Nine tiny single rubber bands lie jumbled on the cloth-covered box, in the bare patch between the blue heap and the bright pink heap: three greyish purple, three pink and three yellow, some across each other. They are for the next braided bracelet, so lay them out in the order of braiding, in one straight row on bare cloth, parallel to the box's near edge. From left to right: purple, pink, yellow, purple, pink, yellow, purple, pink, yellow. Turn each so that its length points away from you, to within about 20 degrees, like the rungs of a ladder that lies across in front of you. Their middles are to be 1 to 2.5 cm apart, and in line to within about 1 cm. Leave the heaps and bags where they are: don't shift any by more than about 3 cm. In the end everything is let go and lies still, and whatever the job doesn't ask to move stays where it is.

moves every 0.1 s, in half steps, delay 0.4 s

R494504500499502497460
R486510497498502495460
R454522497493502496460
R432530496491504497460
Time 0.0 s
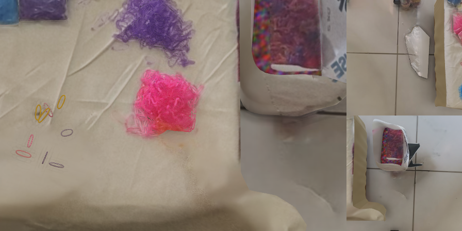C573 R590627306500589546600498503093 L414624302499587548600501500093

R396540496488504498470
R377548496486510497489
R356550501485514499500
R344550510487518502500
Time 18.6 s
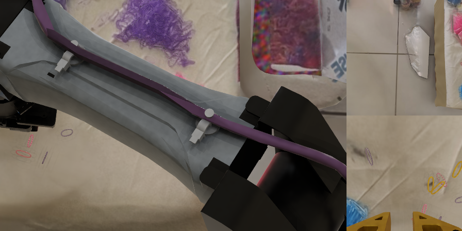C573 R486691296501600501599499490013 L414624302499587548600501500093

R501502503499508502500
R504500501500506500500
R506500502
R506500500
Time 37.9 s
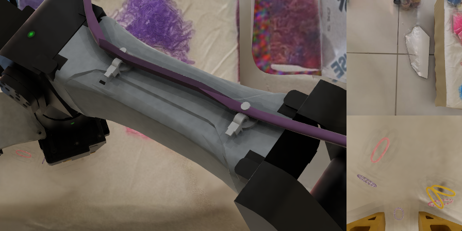C573 R501698295503600499467502595022 L414624302499587548600501500093

R507544486488500492492
R508544482487500494492
R508544482487500494493
R510544478486500493495
R510544476484500492495
R511544474484500492495
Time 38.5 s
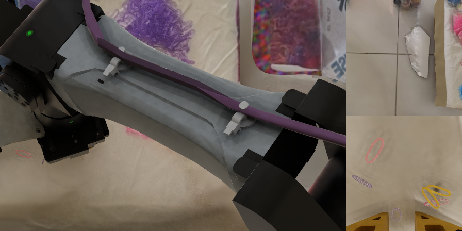C573 R500698296503600500467501595014 L414624302499587548600501500093

R514544473482500492500
R514544473482500492500
R514544473482500492500
R511540474484500492506
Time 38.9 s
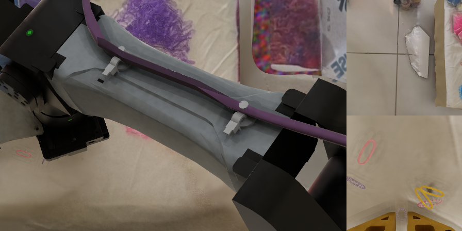C573 R500698297502600502467499595005 L414624302499587548600501500093

R511538474484500492500
R511534474486500493500
R510532476485500495500
R500482483494500506500
R488432492502500518500
R488406492503510516500
R488384498506520513500
R494418511501554504500
R502466524495584496500
R509490529491616495500
R508506532489636494500
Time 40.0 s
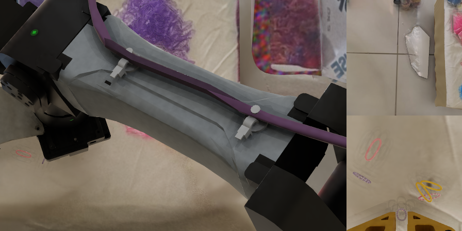C573 R499695296500600502468498595005 L414624302499587548600501500093

R505508535491650495500
R497498535493656496500
R490492535494660498500
R493494533494662498500
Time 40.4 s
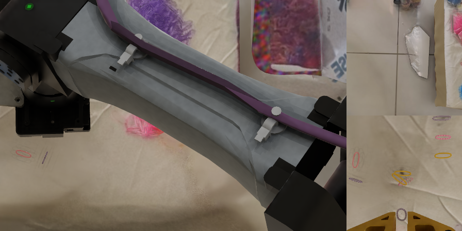C573 R497688300498600504503496600005 L414624302499587548600501500093

R490496537496652505500
R484498541500640513500
R495512526497610508500
R504524514495584502500
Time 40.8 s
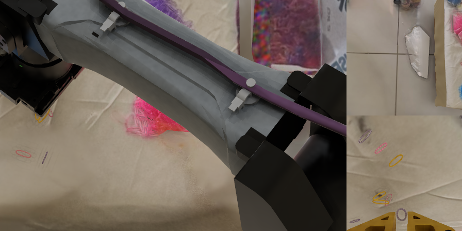C573 R494689307500600504567497574005 L414624302499587548600501500093

R495534502496552501500
R488540492497530501500
R490534492497516501500
R491524495497512501500
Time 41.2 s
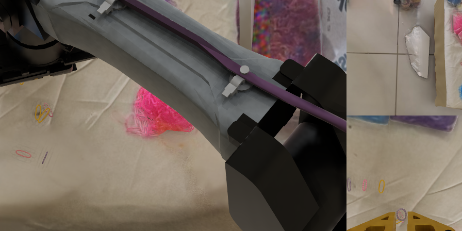C573 R493689311499600504597500523005 L414624302499587548600501500093

R489512501499508502500
R491510501499508502500
R493510502499506502500
R493510502499506502500
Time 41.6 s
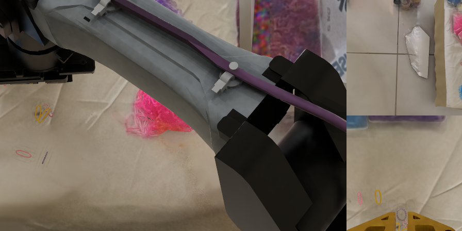C573 R493693310500600502600500509005 L414624302499587548600501500093

R496510501497506501500
R496510501497506501500
R496510499498506499500
R496510499498506499500
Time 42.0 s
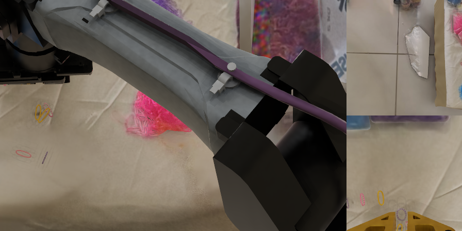C573 R492693310499600503600500508005 L414624302499587548600501500093

R496510501498506499500
R496510501
R496510501
R496508501
R496506501
R496504501
R496502501
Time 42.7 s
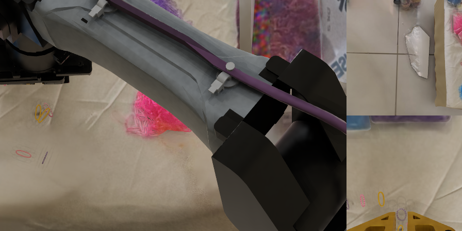C573 R492693310500600503600500508005 L414624302499587548600501500093

R496502501
R496502501
R496500501
R496500501
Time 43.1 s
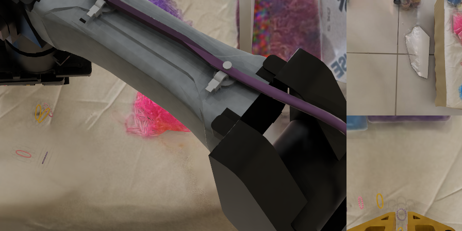C573 R492694310500600502600500507005 L414624302499587548600501500093

R496502501
R496502501
R496500501
R496500501
R496516499
R498530495499502497500
R498536493498502495500
R503540492496502494500
R506536494494502494500
R508530496496502494500
R504520499497502497514
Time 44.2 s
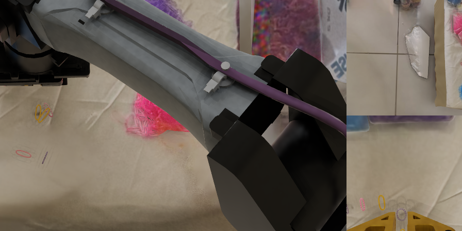C573 R492695310500600502600500507005 L414624302499587548600501500093

R504518499497502497506
R498474506504502506500
R490428511512502515500
R493404502511490512500
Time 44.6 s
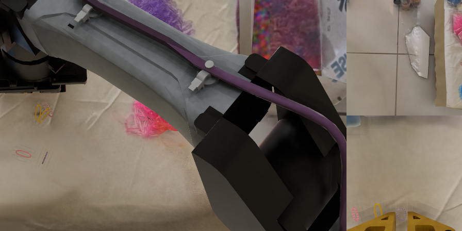C573 R492698309502600501600498507007 L414624302499587548600501500093

R495380490508476509500
R491398470506440506505
R488430449505408504505
R493456428504382499500
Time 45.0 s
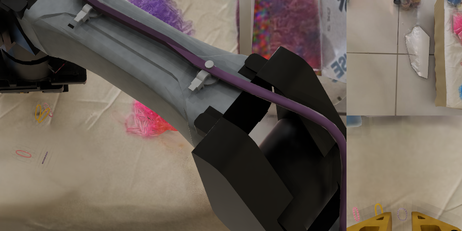C573 R491698309501600501600499507011 L414624302499587548600501500093

R496470418505368498500
R494468426506364500500
R485458438508364507500
R483456458509390511500
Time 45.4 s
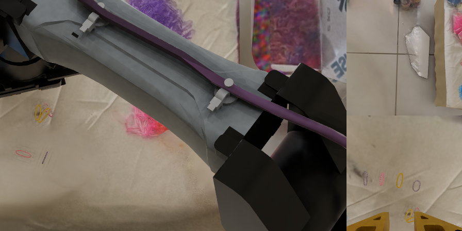C573 R489690305498600503594500533015 L414624302499587548600501500093

R486460474508414513500
R492494491504446508500
R499526497499468502500
R499522504501482503500
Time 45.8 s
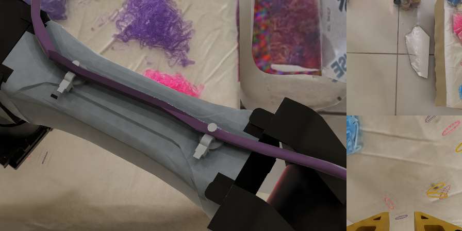C573 R489692291503600500556498583015 L414624302499587548600501500093

R499514504501490503500
R500508506502494501500
R501506504
R501504504
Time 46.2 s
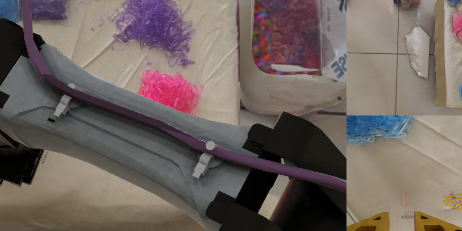C573 R488693288501600501532499595015 L414624302499587548600501500093

R501504503
R501504503
R501506503
R501506503
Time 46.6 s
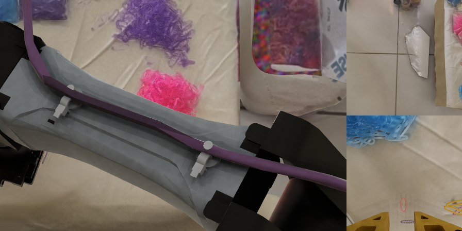C573 R488694288500600501530499595015 L414624302499587548600501500093

R501504503
R501504503
R501504503
R501506503
R505518504499496497500
R507530504498496495500
R509536503496496492500
R510538501496496492500
R510532501496498494500
R508526503498498495500
R510528501496498494500
R511534499496498492500
R511534499496496492495
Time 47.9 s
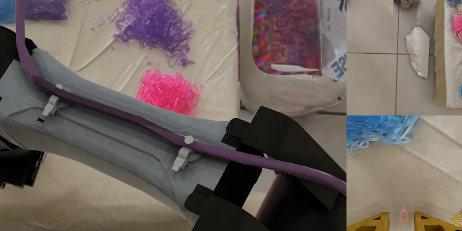C573 R488698288504600500529499596015 L414624302499587548600501500093

R511534499496496492495
R511534499496498492494
R513534500496498492495
R513534500496498492495
R513534498494498492495
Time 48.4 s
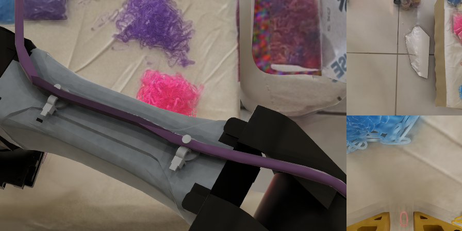C573 R488698288504600500529499596013 L414624302499587548600501500093

R513534498494498492500
R513534498494498492500
R513534498496498492500
R513534498496498492506
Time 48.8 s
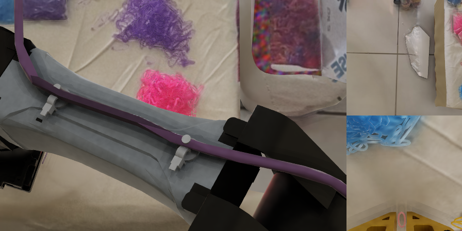C573 R488698288503600500529499596003 L414624302499587548600501500093

R513530500496498492500
R513528500496498492500
R511526499498498493500
R511522499498498495500
R501476504504498506500
R492432512509498516500
R502406526509514516500
R514382541507530515500
R525414557504564508500
R537458570499596497500
R547482571496618494500
R549494567494632494500
R546500564494634494500
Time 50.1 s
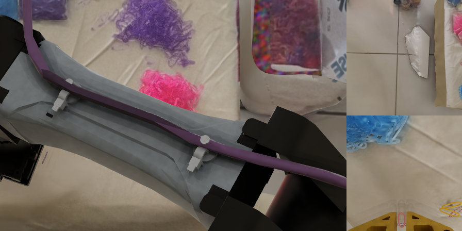C573 R488692291500600502535498594003 L414624302499587548600501500093

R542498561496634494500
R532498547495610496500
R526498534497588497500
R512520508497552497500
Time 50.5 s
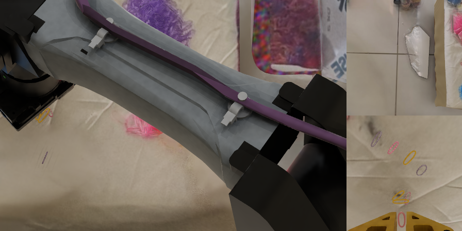C573 R492689303500600502579499562003 L414624302499587548600501500093

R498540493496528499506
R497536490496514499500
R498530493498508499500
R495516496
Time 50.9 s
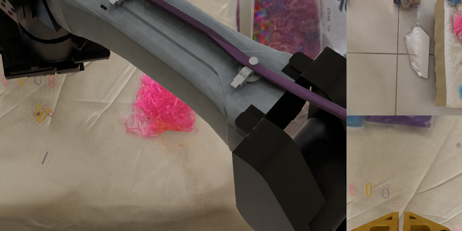C573 R496689311501600502599499515000 L414624302499587548600501500093

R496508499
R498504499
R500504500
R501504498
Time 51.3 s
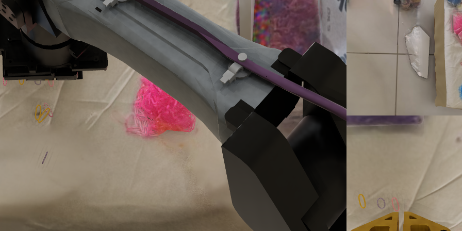C573 R496693311502600500600498507000 L414624302499587548600501500093

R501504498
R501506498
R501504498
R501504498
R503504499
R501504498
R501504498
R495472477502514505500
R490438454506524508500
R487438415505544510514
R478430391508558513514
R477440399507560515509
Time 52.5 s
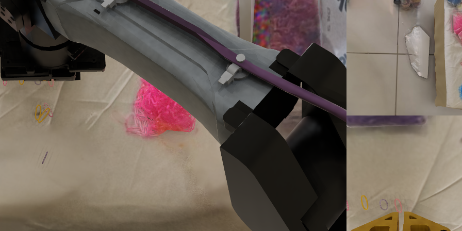C573 R496694311501600501600499506000 L414624302499587548600501500093

R479458421506558513500
R490504461504544508500
R502536488500532500500
R503526503500520500500
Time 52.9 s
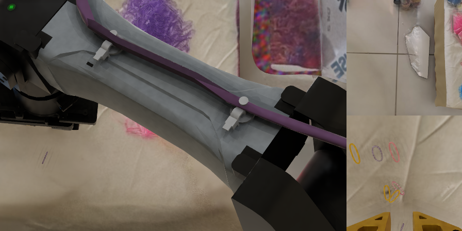C573 R495691296503600499599497490013 L414624302499587548600501500093

R497510509501512503500
R500506506501508503500
R502506505500506500500
R505506504
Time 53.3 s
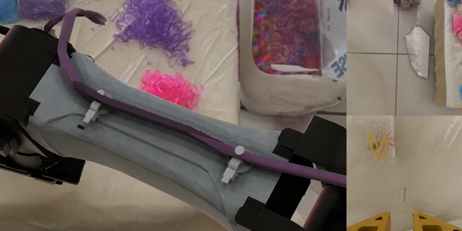C573 R493693287503600499596497473013 L414624302499587548600501500093

R507506504
R507504504
R507504504
R507504504
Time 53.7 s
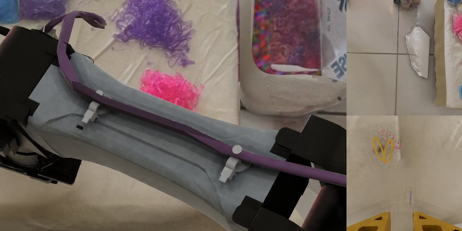C573 R492694287501600500596499471013 L414624302499587548600501500093

R508504503
R508504503
R508504503
R507506504
R511510506499506497500
R516516510497506497500
R517522506498506495500
R516528503496504492500
R511528499496502492500
R509528499496502492500
R509524499496502494500
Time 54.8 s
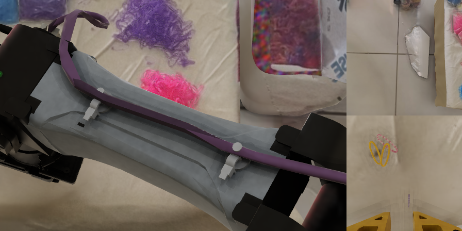C573 R493695288502600500595498469013 L414624302499587548600501500093

R509522499498502495500
R511528498496502492500
R511536498495502490500
R511534498494502492495
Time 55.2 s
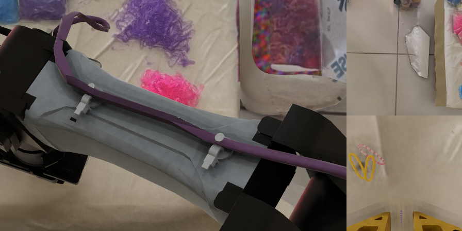C573 R495698288505600498595495468013 L414624302499587548600501500093

R511534498494502492495
R514534496495502490495
R516534495495502490495
R519534494494502487495
R523534493494500487500
R523534493494500487500
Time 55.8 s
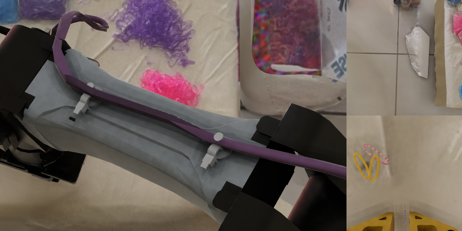C573 R494698288504600498595496468006 L414624302499587548600501500093

R523534493494500487500
R523532493494500487506
R521528494496500488500
R521526494495500490500
R521522494495500490500
R510478501502500501500
R500434506511500512500
R519410536509492511500
R537384565509482510500
R557416600505462504500
R570460617499442497500
R571486596496436492500
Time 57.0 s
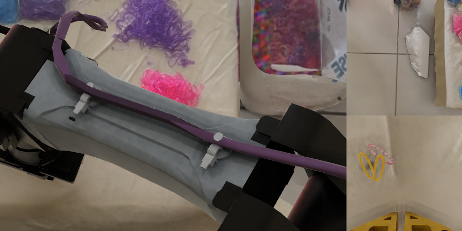C573 R493698288503600498595497468001 L414624302499587548600501500093

R559504573495436490500
R529526527494446492500
R502538494498458495500
R493526485501472498500
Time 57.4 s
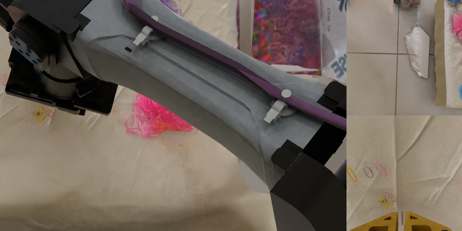C573 R500689305498600502598502479001 L414624302499587548600501500093

R491518489501482498500
R492508497502488501500
R495502502504492501500
R497502503502492501500
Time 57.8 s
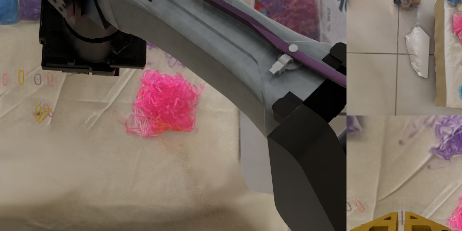C573 R506693312501600499600499499001 L414624302499587548600501500093

R497502501502492501500
R497500501503492499500
R498502499503494499500
R500514500501494498500
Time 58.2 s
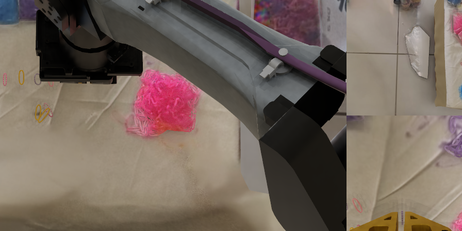C573 R505694310501600499600499502001 L414624302499587548600501500093

R501528503499494497500
R503534499497494497500
R505536498496494494500
R504530495496494494500
R504524495495494496500
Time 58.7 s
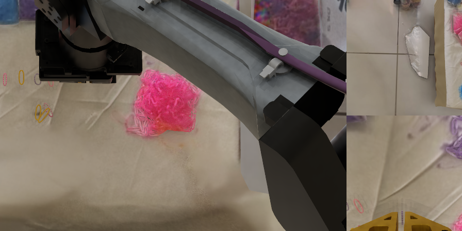C573 R505695311501600500600499503001 L414624302499587548600501500093

R503520497497494497514
R503516499499494497507
R492474504506494506500
R485430512514494515500
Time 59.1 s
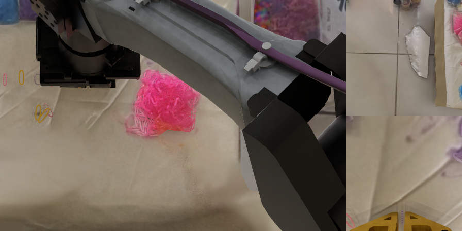C573 R505698310503600498600497503001 L414624302499587548600501500093

R490428503508484507500
R491424497502472501500
R481430487502442501520
R474444476500414500520
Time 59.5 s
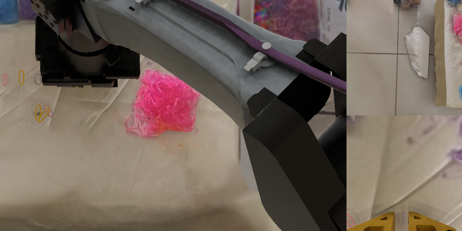C573 R505698310503600498600497503006 L414624302499587548600501500093

R472468459499386497511
R469474455499370497500
R465478460501360498500
R463480466501356498500
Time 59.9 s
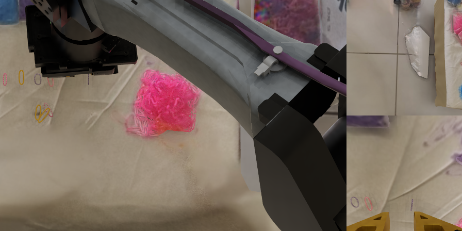C573 R502692311501600500599499517020 L414624302499587548600501500093

R466484469499362497500
R470490471499368497500
R472498484503394499500
R470498496508418503500
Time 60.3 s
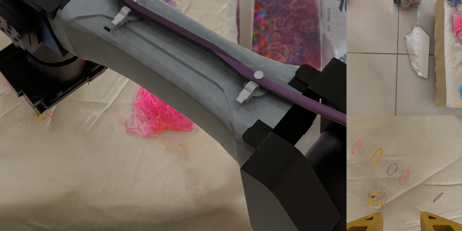C573 R496690305500600500573500569025 L414624302499587548600501500093

R486516497504446501500
R500534494501468498500
R504532495499480497500
R504524495499486496500
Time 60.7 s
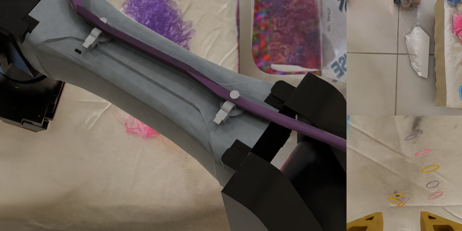C573 R491690301499600501524499597025 L414624302499587548600501500093

R496510501502490501500
R493504502504492501500
R495502502502492501500
R496502501502492501500
